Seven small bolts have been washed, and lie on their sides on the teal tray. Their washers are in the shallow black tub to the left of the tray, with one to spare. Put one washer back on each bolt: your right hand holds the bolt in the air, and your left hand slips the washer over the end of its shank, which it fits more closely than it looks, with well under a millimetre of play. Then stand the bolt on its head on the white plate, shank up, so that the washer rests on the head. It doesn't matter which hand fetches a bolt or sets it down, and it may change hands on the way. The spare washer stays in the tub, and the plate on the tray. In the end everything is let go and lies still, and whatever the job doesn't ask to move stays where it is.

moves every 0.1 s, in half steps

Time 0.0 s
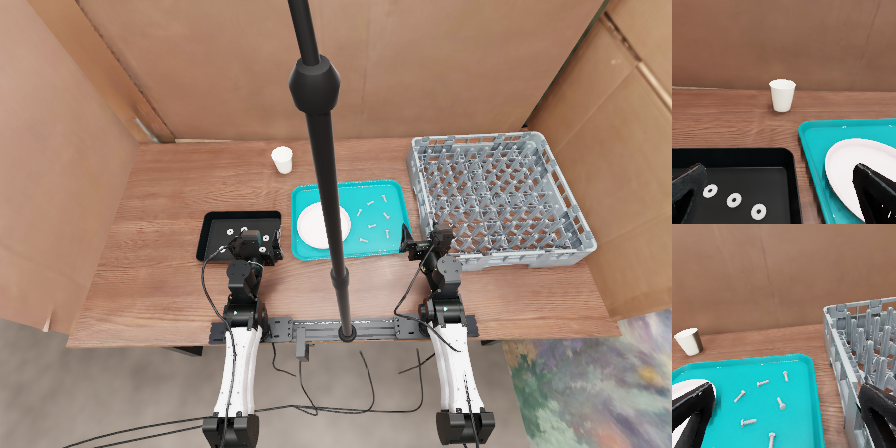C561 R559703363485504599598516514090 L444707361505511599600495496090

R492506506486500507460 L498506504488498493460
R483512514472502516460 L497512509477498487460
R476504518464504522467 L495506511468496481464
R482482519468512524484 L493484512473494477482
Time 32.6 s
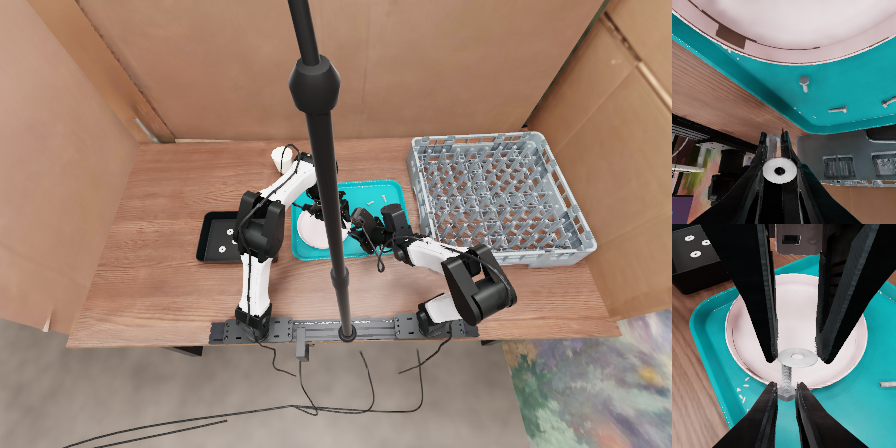C561 R510727368427554542550499587010 L507720371553579468547503588020

R498484508506500501491
R498484508507500503491
R503494505502502499491
R508502502497504495491
R507502503499504496491
R509506503498504494491
R511508502496506493491
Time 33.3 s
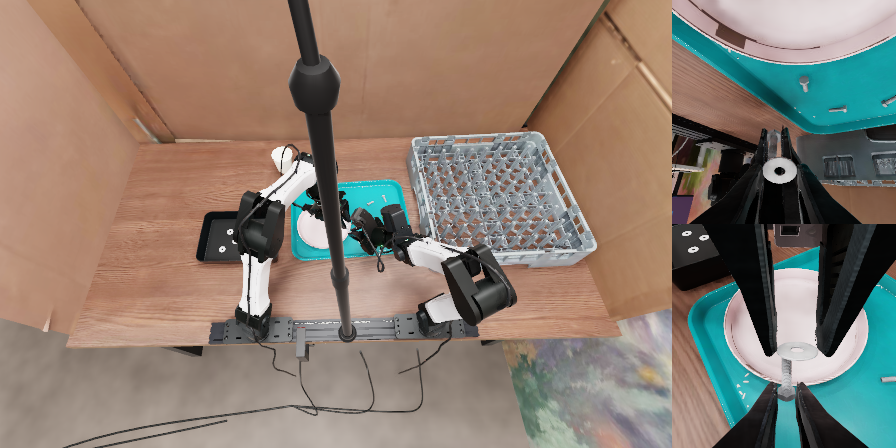C561 R511728368429556542550500586010 L507720371553579468547503588020

R510508501496504493491
R509504499490510499491 L501502502
R508500497483514504491 L504502502
R508502494476518507491 L505502504
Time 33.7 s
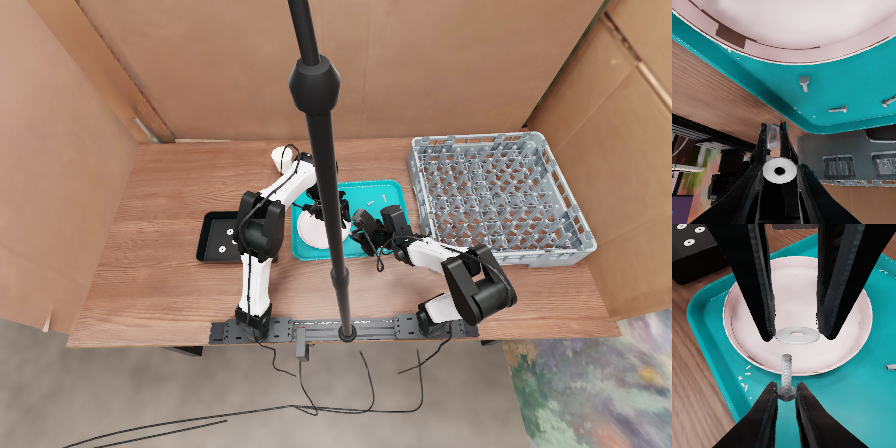C561 R512730367430560540553504585010 L507720371553579468547504588020

R507500493473520511491 L505500504501502502490
R508496494473522513491 L505500504
R509496492471522515491 L505504504
R507494493476518511491 L501508502
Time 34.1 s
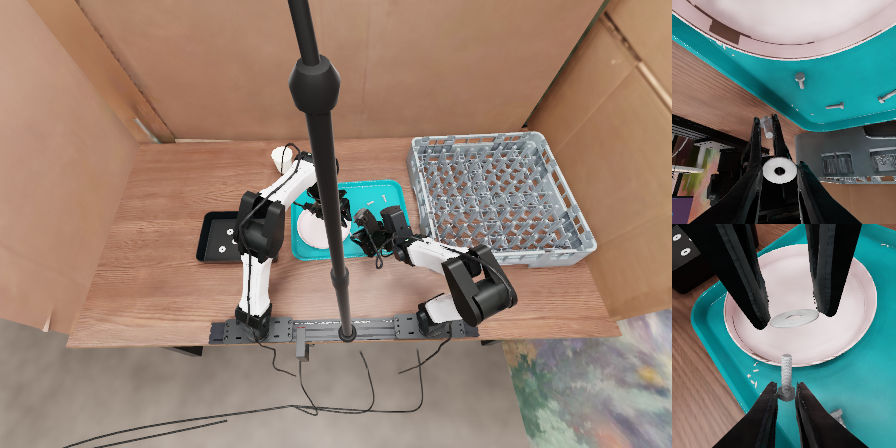C561 R512731366431561539559517579010 L508719372554579469547502588020

R506494494484512508491 L501508502
R505492497492508506491 L501508502
R504492499495504503491 L501508502
R504492499495504503491 L501508502
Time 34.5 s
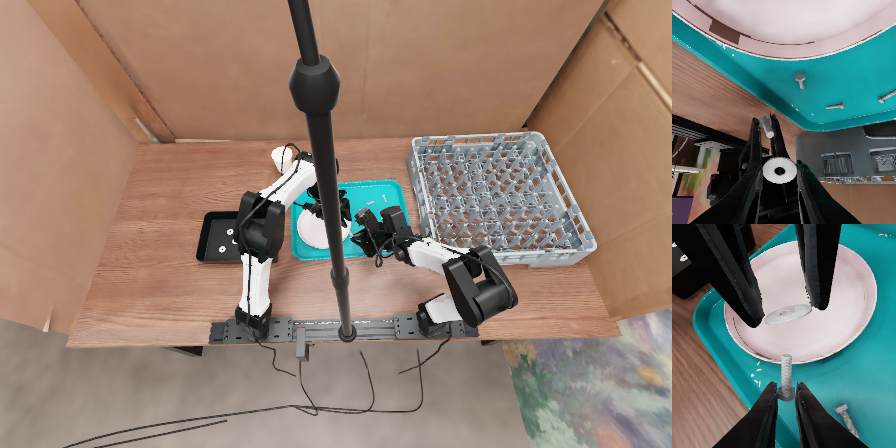C561 R512731365431562538561521576010 L508719372554579469547502588020

R504494499 L501508502
R504492499 L501508502
R504492499 L499508503
R504492499 L499508503
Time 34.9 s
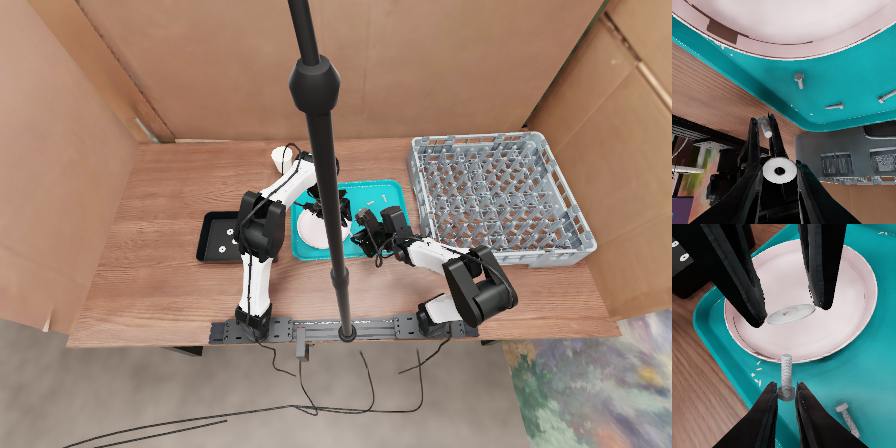C561 R512731365431562538562521576010 L508719372554579469548502588020

R504492499 L498506501
R504492499 L498504501
R502492499 L498504501
R500494500 L497506499
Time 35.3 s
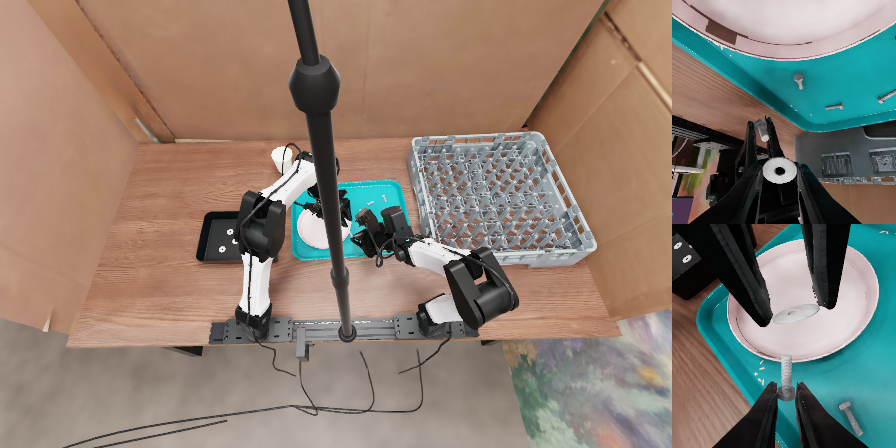C561 R512731365431562538562523575010 L508719372554579469548502588020

L497506499
L497504499
L497506499
L497506499
L497504499
L497504499
R497490507496506508491 L497506499501500504490
R495486511492512513491 L496506501
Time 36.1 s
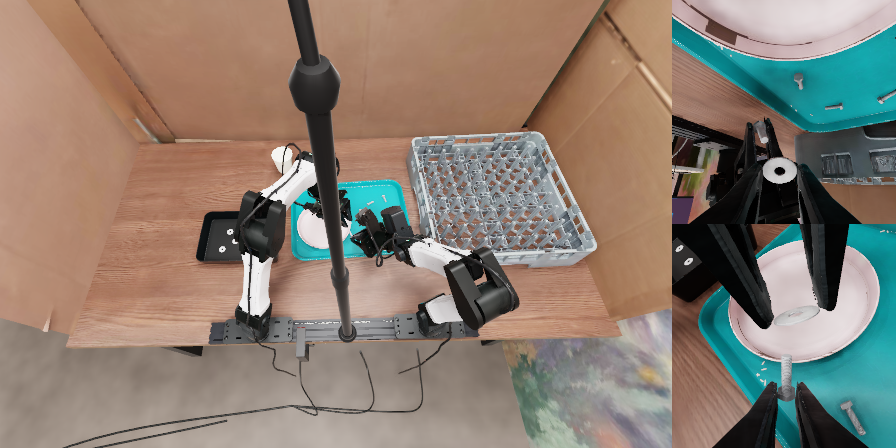C561 R512730364431561538562525574010 L509719372553579469548502588020

R495484511493512514491 L496508501
R495482513491516516491 L494506502
R495482513488518518491 L494506502
R495486511487516516491 L496506501
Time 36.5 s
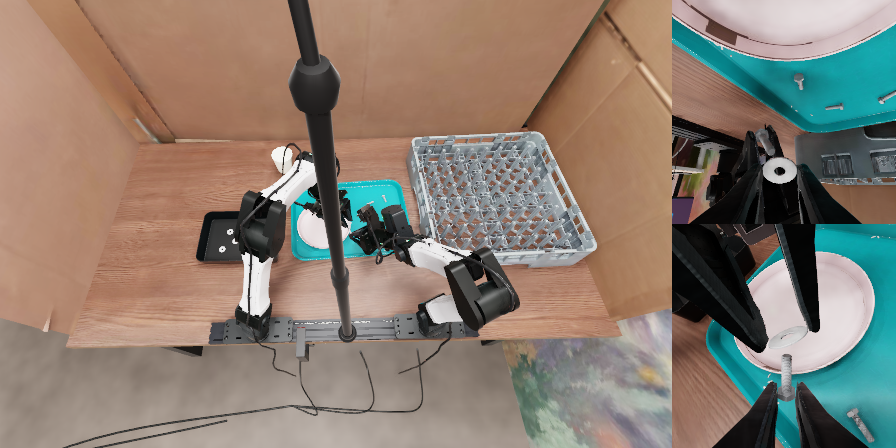C561 R511728366429558540565533568010 L509719372553579469548502588020

R496488508482518517491 L496506501
R496488508482520519491 L494506502
R497488509478522522491 L494506502
R497492507473522521491 L496506501
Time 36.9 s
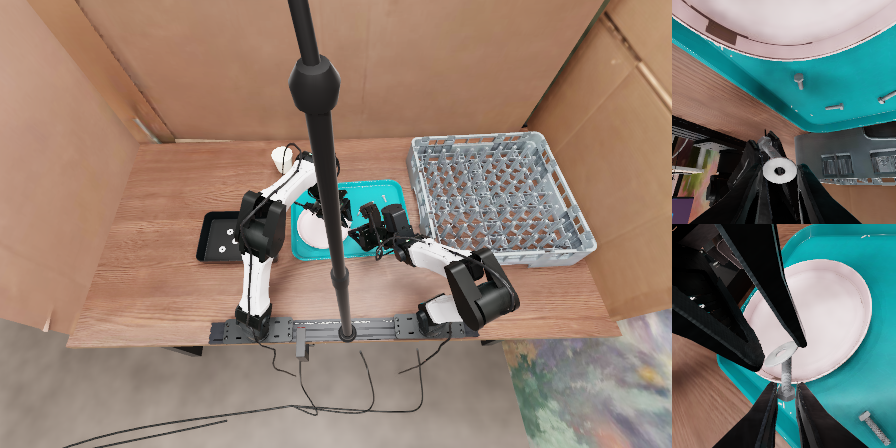C561 R510726367428555541568546558010 L509719372553579469548502588020

R498498501478516515491 L496506501
R499498503488510508491 L494506502
R501500502495506503491 L494506502
L496506501
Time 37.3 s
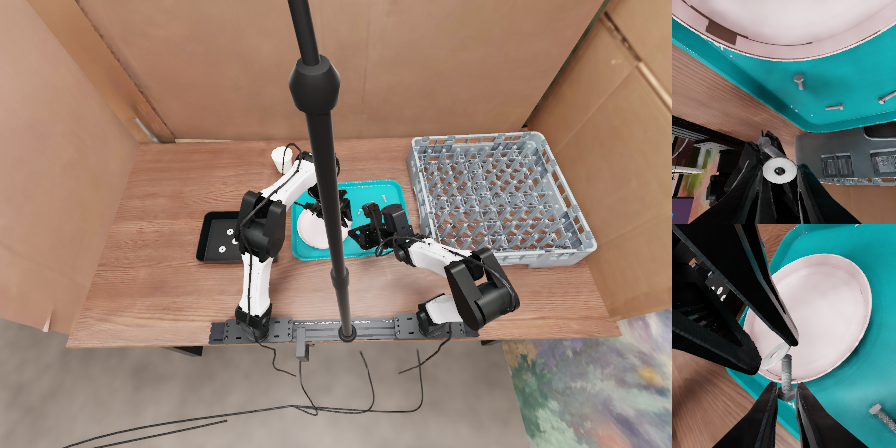C561 R510726367427555541568553550010 L509719372553579469548502588020

L496506501
L494506502
L494506502
L496506501
L494506502
L494506502
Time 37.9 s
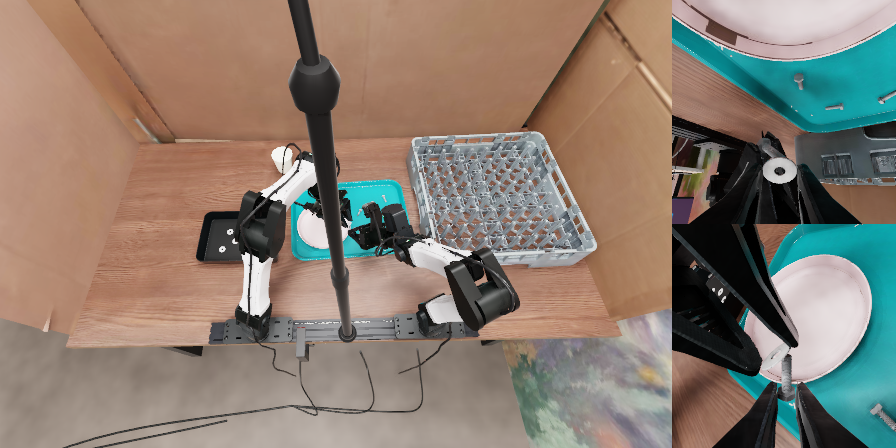C561 R510726367427555541568553550010 L509719372553579469548502588020

L496506501
L496506501
L494506502
L496506501
R503502501 L494506502
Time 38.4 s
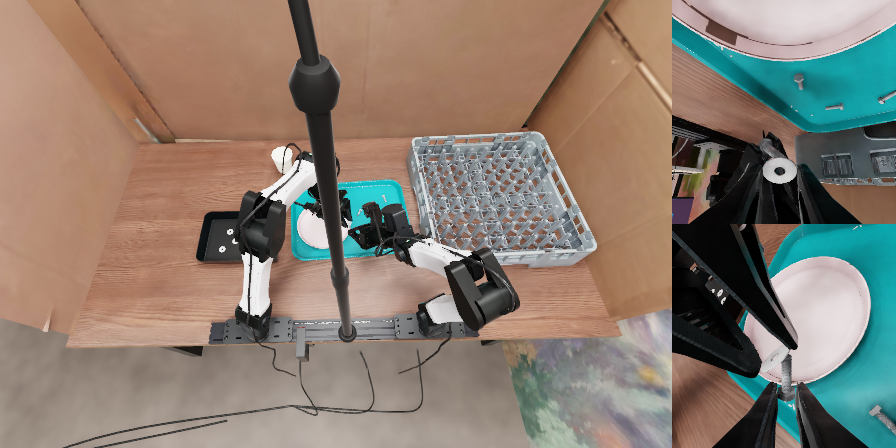C561 R510725367427555542569553550010 L509719372553579469548502588020

L494506502
L496506501
L494506502
L494506502
L494506502
L494506502
L494506502
L496506501
L496504501
L497504499
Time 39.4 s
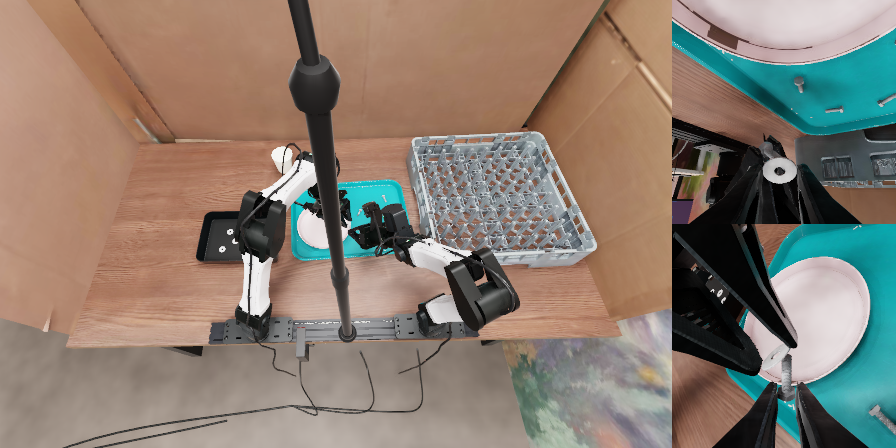C561 R510725367427555542569553550010 L508720372552580469548502588020

hold
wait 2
R502500499509492496491
R502500499519486489491
R501500497526480485491
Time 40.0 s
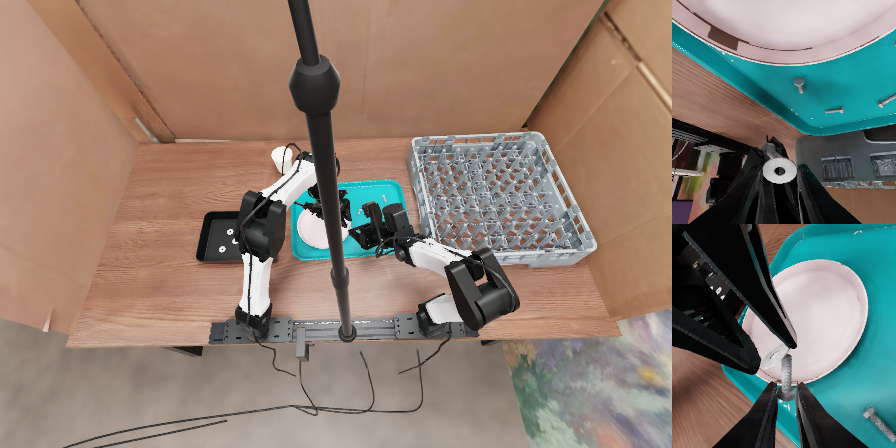C561 R510725368428555542568548555010 L508720372552580469548502588020

R498500497531476482491
R498500497533474480491
R498500497534474482491
R496498498534474482491
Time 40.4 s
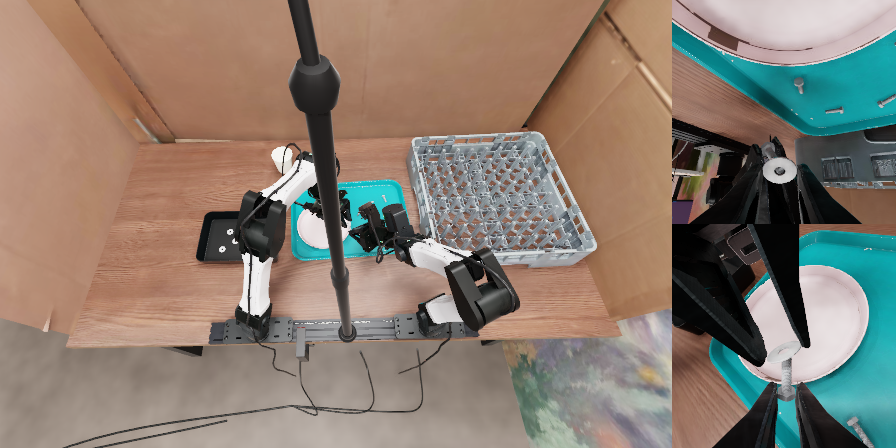C561 R511726368428555542565533568010 L508720372552580469548502588020

R496498498534474482491
R497496502532476483491
R497494502530478484491
R498492508532482486491 L500500500
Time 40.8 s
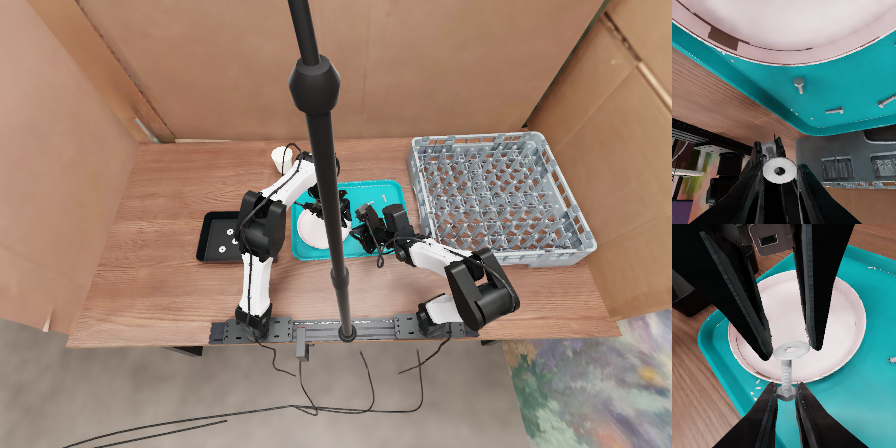C561 R511726368429555543560516578010 L508720372552580469548502588020

R498490511533484485491 L502500499
R498488516535484484491 L502500499
R498484518536486485491 L503498498499500498490
R497484514527488489491
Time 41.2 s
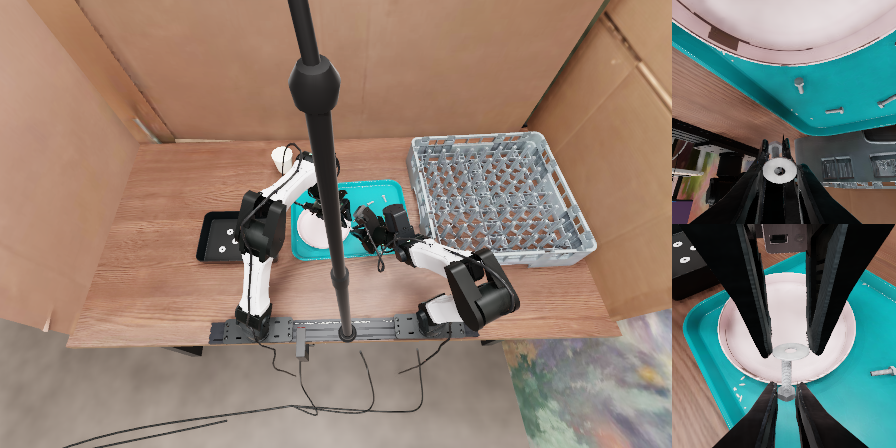C561 R512726369430555546555500584010 L508720372552580469548503588020

R496484512518492495491
R495484511512496499491
R492484510508498502491
R494484509507498503491
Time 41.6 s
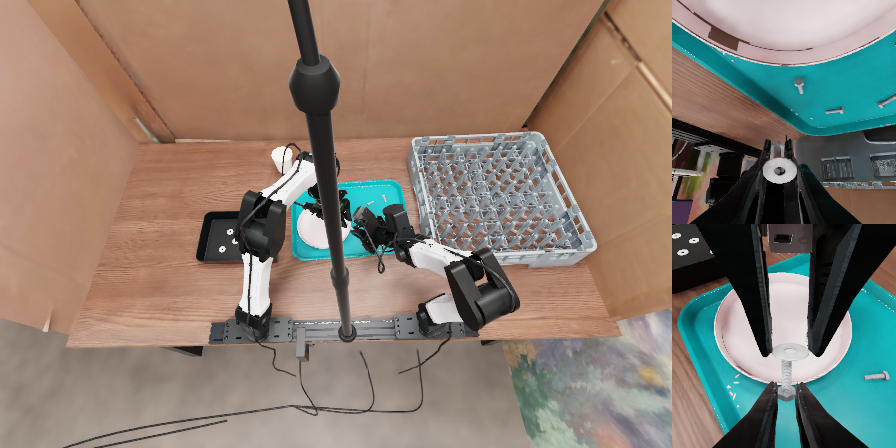C561 R512726370430555547553495585010 L508720372552580469548503588020

R494484509507498503491
R493484507507498503491
R493484507507498503491
R493484507505498504491
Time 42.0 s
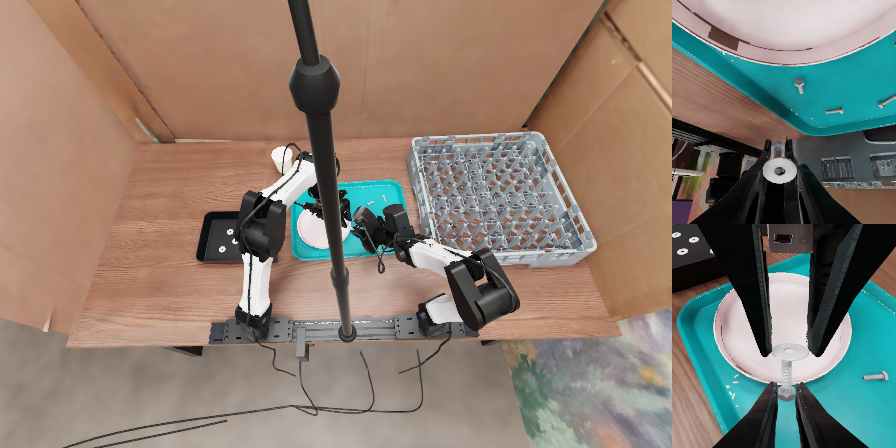C561 R512726370431555547553495585010 L508720372552580469548503588020

R493484507505498504491
R493484507505498504491
R493484507505500504491
R491484508505498504491
R498494504500500500491
R503504501496502498491
R504510499494504494491
R508514497493504493491
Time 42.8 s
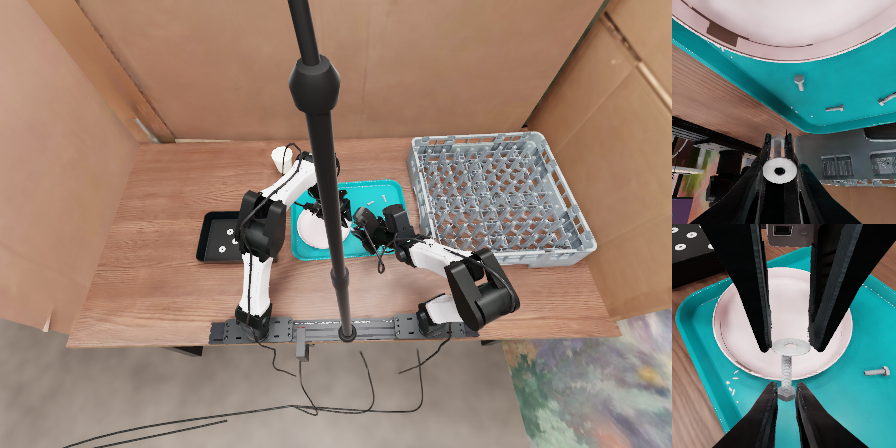C561 R513728369432557546553495584010 L508720372553579469548503588020

R504510495486508500491 L498502497
R499506491478510507491 L496502498
R495504489472512512491 L495504496
R491504487470514516491 L495502496
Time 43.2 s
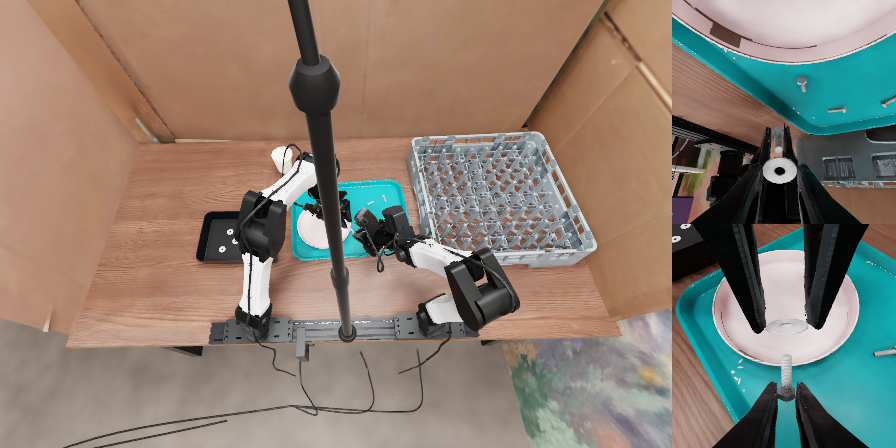C561 R514730367434561544557503582010 L508720371553579468548504588020

R489498491477510516491 L495500496
R487498487475510517491 L496496498
R486500483471508517491 L497494499
R487502485474506515491 L498494501
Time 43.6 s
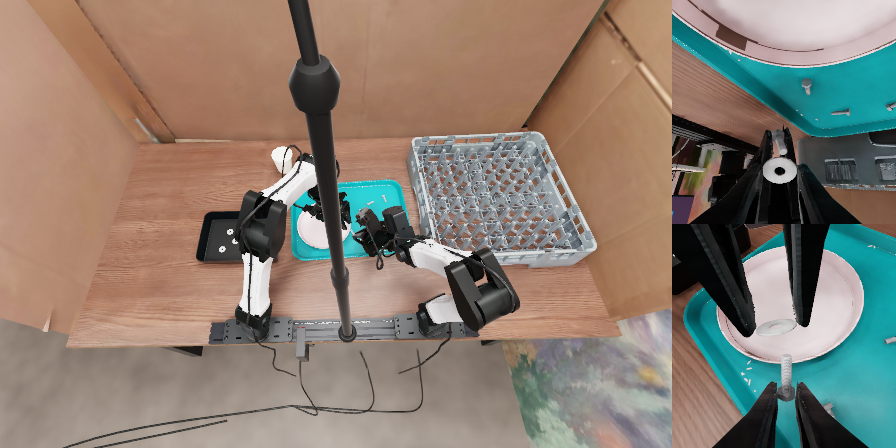C561 R514731366433561541561515577010 L508721371552579467548505588020

R489500488481504511491 L498494501
R490498492488502508491 L498494501
R491498494490500507491 L498494501
R491498494492500506491 L498492501
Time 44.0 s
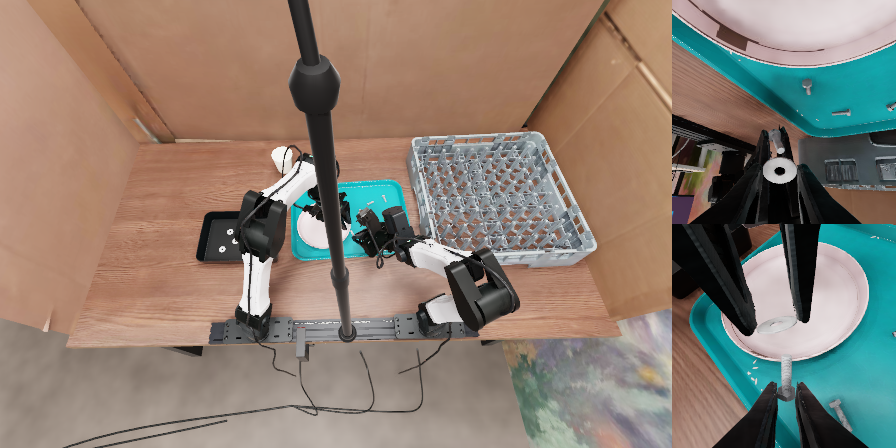C561 R513731365432562540562519576010 L508721371552579467548505588020

R491498494493498504491 L498492501
R492498496493498504491 L498492501
R492498496493498504491 L499492503
R492498496493498504491 L499492503
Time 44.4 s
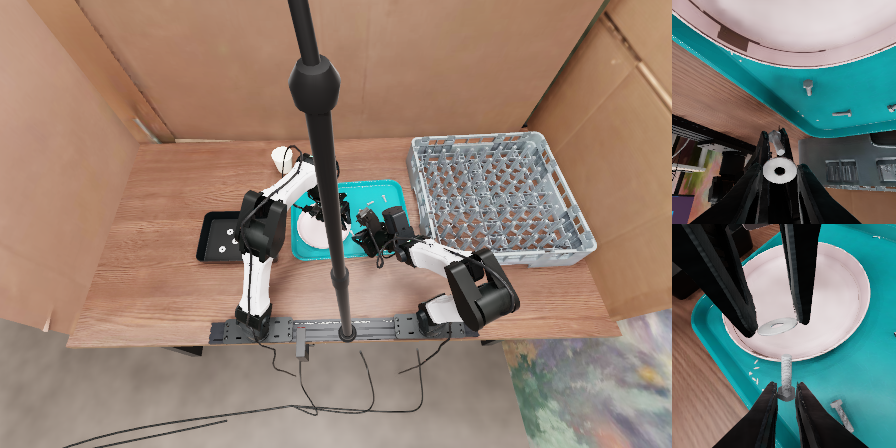C561 R513731365432562540562520576010 L508721371552579467548505588020

R492498496495498503491 L499490503
R492498496495500503491 L499490503
R492498498 L499490503
R493498497 L499490503
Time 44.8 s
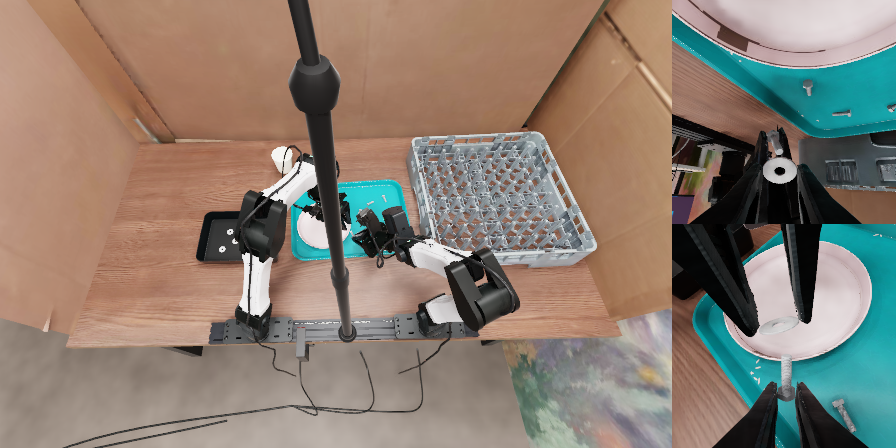C561 R513731365432562539562521575010 L508721371552579467548505588020

R494498499 L499490503
R494498499 L499490503
R494498499 L499492503
R493498497 L498492501
R493498497 L498492501
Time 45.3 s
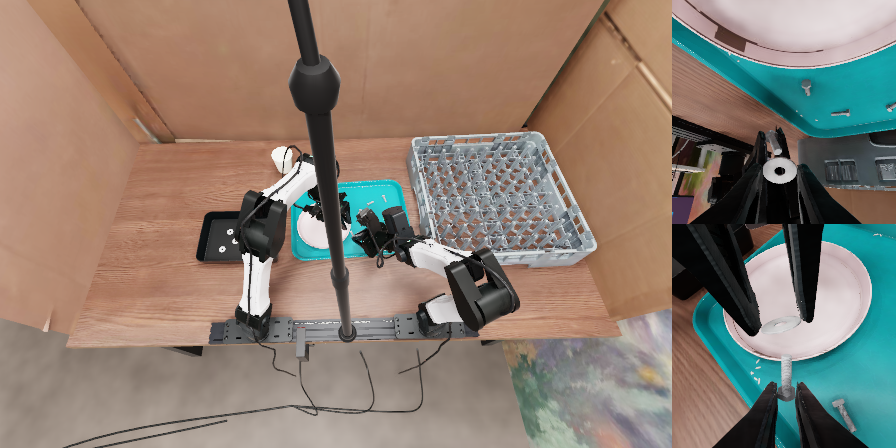C561 R513731365432562539562521575010 L508721371552579467548505588020

R493498497 L498492501
R494498499 L498490501
R490492499490504509491 L500494500
R487486502485510517491 L502496499499500498490
R487486502485508517491
R485484503482512519491 L502496499
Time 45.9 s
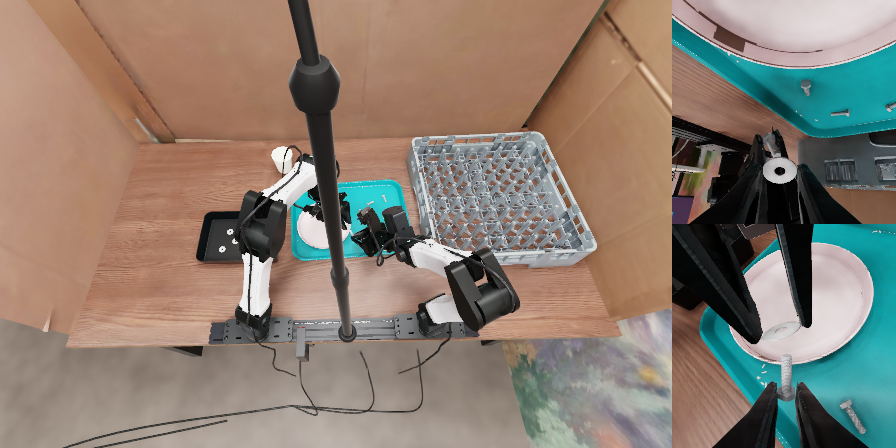C561 R512730365430560539564529571010 L508721371552579468548505588020

R484484501478514522491
R483482504475518524491
R485484503472518523491
R488488501470520523491
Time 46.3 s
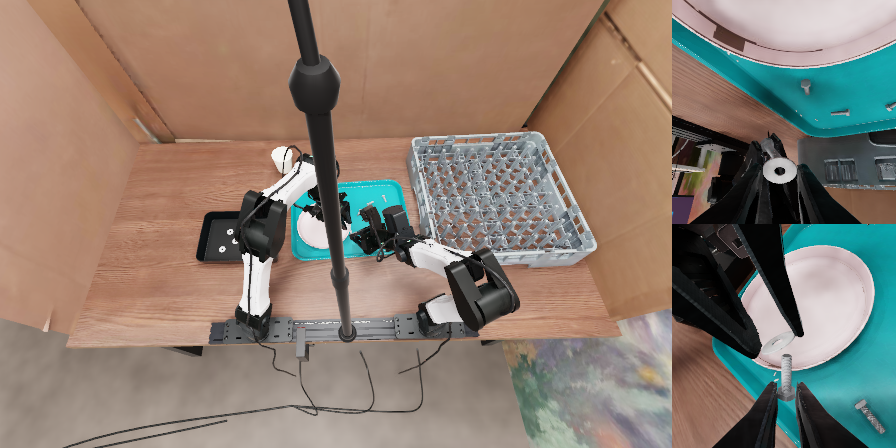C561 R511728365428558539567543561010 L508721371553579467548504588020

R489488502470522523491
R489490502478516517491
R491492501486508512491
R494494502493504507491
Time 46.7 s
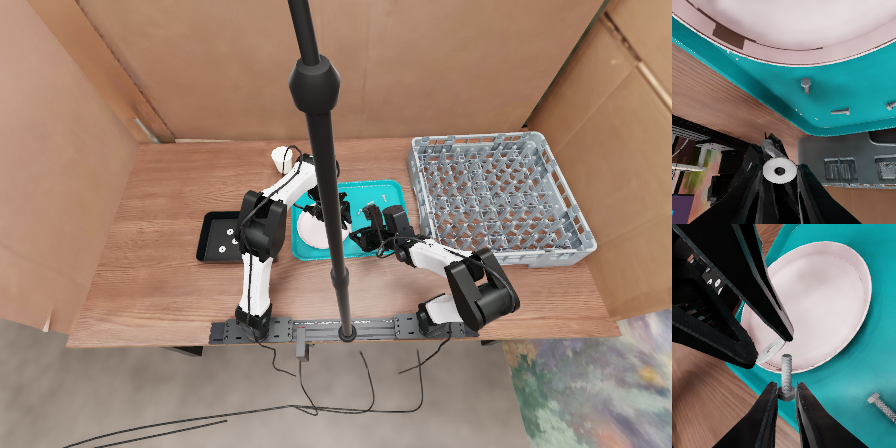C561 R511727365427557539568553550010 L508721371553578467548504588020

R494494502
R494494502
R493494500
R493494500
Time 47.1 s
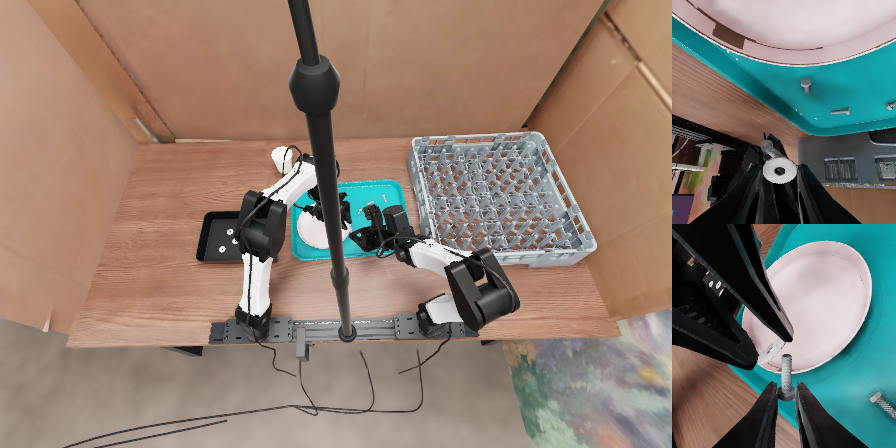C561 R511727365427557539568555549010 L508721371553578467548504588020

R494494502
R494496502
R494494502
R496496501
R496496501
R496496501
R496496501
R496496501
R496496501
R497496502
R497498502
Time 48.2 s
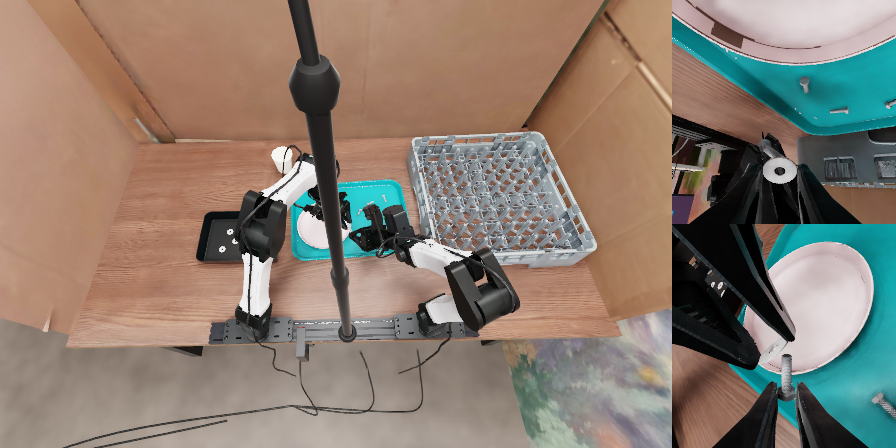C561 R510727365427556539568555549010 L508721371553578468548504588020

R497498502
R497498502
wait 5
R497496502
R496494505503498501491
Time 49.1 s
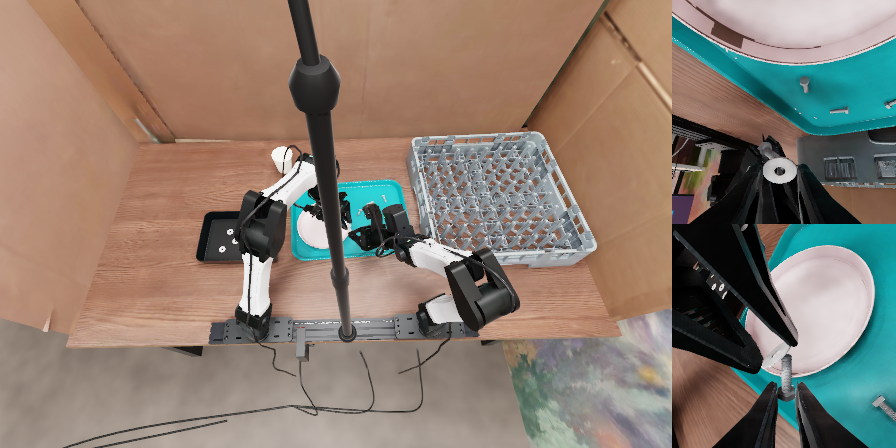C561 R510726366426555539567555549010 L508721371553578468548504588020

R497498502512492497491
R498500501522484490491
R499500498530478484491
R499500498535474481491
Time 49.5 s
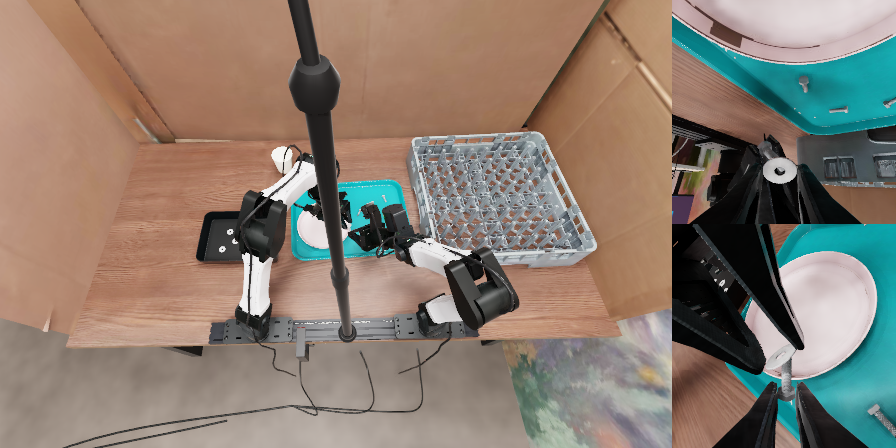C561 R510726366426555539566548557010 L508721371553578468548504588020

R500498500538472482491
R500498500540472480491
R500498500540472480491
R499498498540472480491
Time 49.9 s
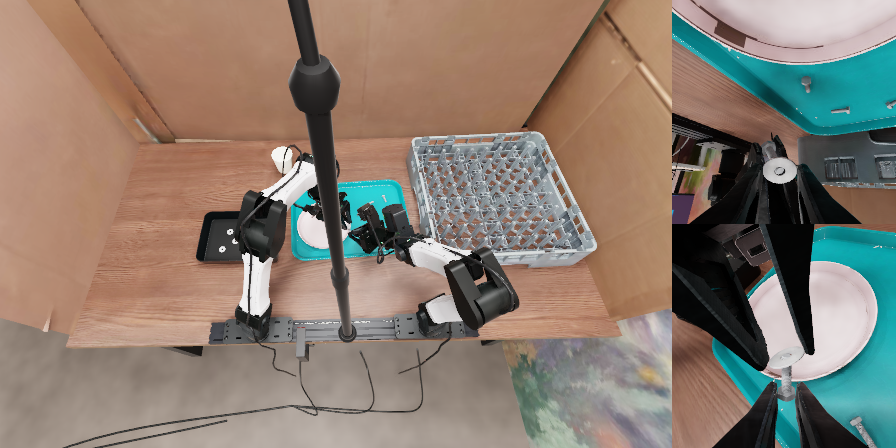C561 R510726367427555540563531571010 L508721371553578467548505588020

R500498500537474483491
R499496503534476482491
R501496504532478483491
R500494507535480484491 L502500499
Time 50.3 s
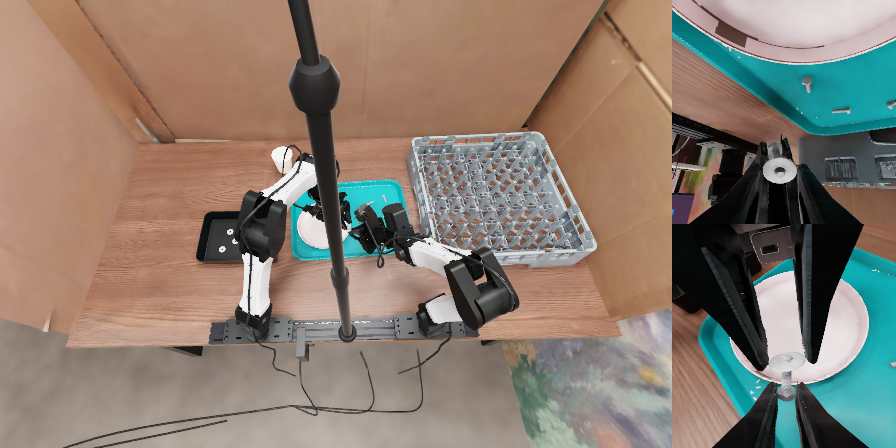C561 R511726368428555542558514580010 L508721371553578467548505588020

R501492509535482484491 L502500499501500497490
R502492511537482483491 L503498498
R503496508527486487491
R502498503518490490491
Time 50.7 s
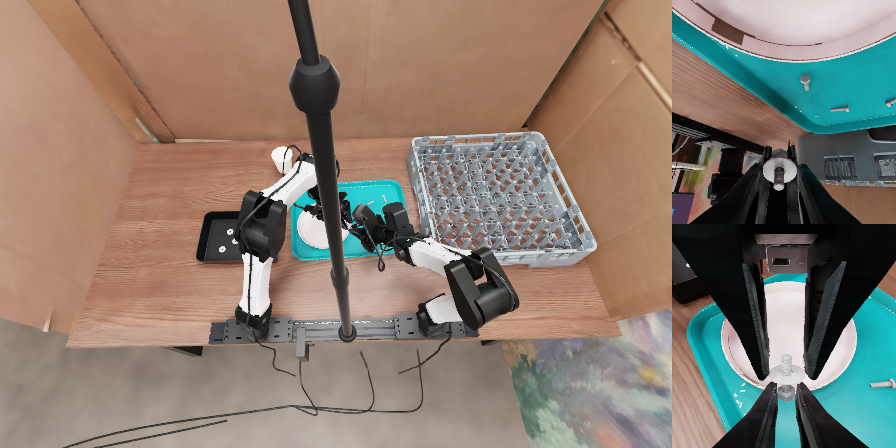C561 R511725370428553545552498585010 L509720371553578467548504588020

R503502501510494493491
R503502501507498496491
R503502501
R503504498
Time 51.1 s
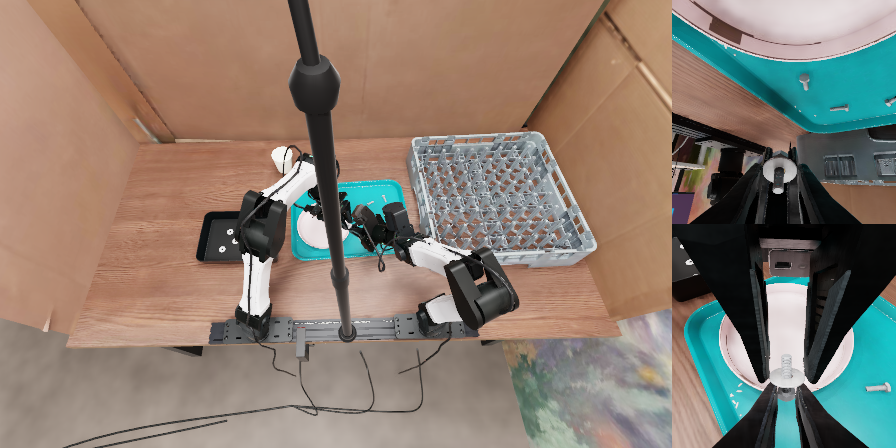C561 R511724370428552546551496586010 L509720371554578467548504588020

R503504498
R503504498
R503506498
R503504498
R503504498
R503504498
R503506498
R504504499
R504506499
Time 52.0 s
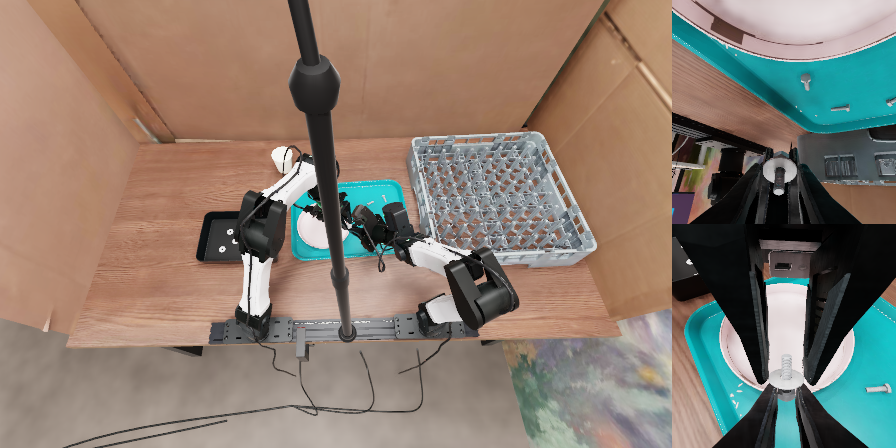C561 R510724370428552545551495586010 L509721371554578467548504588020

R504504499
R504506499
R504506499
R504506499
R504506499
R504506499
R504506499
R504506499
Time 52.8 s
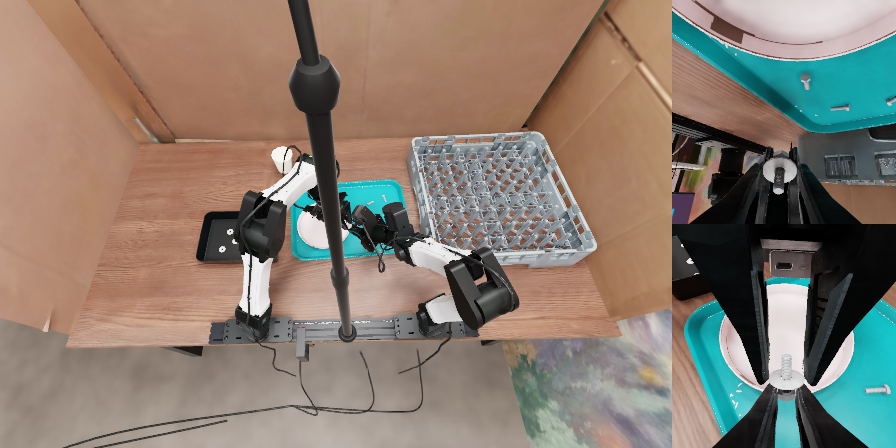C561 R510724370428552545550494586010 L509720371554578467548504588020

R504506499
R504506499
R504506499
R503506498
R503506498
R503504498
R503504498
R503504498
R502504496
R503504498
R503504498
R503504498 L500500500499500498514
